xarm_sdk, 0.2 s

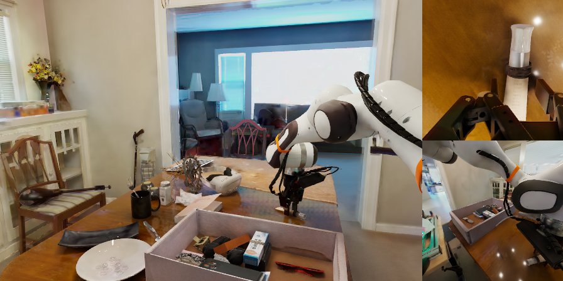R 437 -598 14, 0 0 -100, 41 91 0, 48. Camera 197 548 539, 47 -86 -19, -88 -48 -1
arm.set_servo_cartesian([437.3, -597.6, 14.2, -179.9, 0.0, 156.1])
arm.set_gripper_position(468)

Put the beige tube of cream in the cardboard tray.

arm.set_servo_cartesian([437.3, -597.5, 14.2, -179.8, 0.0, 156.0])
arm.set_gripper_position(76)
